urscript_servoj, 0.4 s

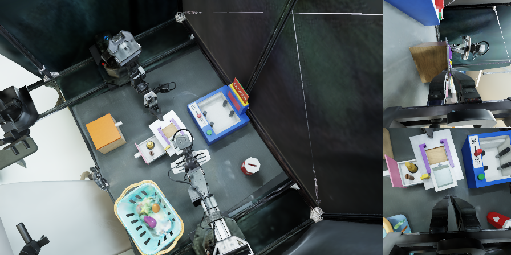R joints -9 -12 41 -8 28 6, 65 -107 133, 14 51 -85, 98 -16 7, 0. L joints 12 30 68 6 -99 -89, 47 94 94, 10 -100 0, 0 0 100, 4. Camera -33 -301 1193, 15 26 -95, 86 -50 0
servoj([-0.1573, -0.2118, 0.7218, -0.1393, 0.4922, 0.1063]) # right
rq_move(255) # right
servoj([0.2128, 0.5298, 1.1826, 0.1039, -1.7341, -1.5535]) # left
rq_move(238) # left

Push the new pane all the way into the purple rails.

servoj([-0.1668, -0.0247, 0.4353, -0.0485, 0.8837, -0.1142]) # right
rq_move(255) # left
